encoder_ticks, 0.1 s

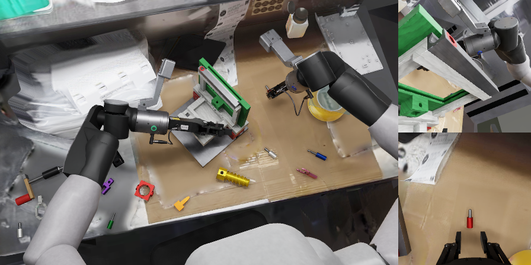R joints 37 54 -45 -91 102 68 -41, 467 -300 51, 25 6 -97, 18 -98 -1, 30. L joints -52 21 69 -62 -69 49 -62, 383 -98 153, -36 -90 -23, -52 -1 85, 70. Camera 108 61 1099, 29 -10 -95, -34 -94 0
2471,2666,1538,1017,3206,2818,1582,30,1452,2292,2832,1341,1263,2611,1338,70

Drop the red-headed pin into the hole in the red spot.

2489,2663,1513,1025,3206,2814,1582,30,1452,2292,2832,1341,1263,2611,1338,70
